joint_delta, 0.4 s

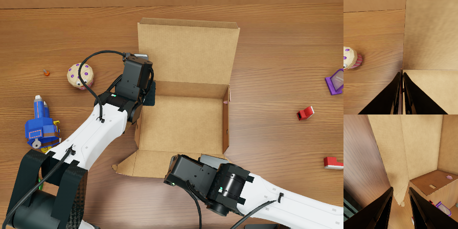R joints 64 78 50 -53 19 -14, 164 -51 109, 37 -1 -93, 89 -26 36, 30. L joints -21 98 59 -14 -10 -13, 410 117 106, 62 -5 -78, -9 -100 0, 5. Camera 23 42 902, 35 -1 -94, -3 -100 0

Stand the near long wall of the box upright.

R534518482510518467501 L500500500500500500495
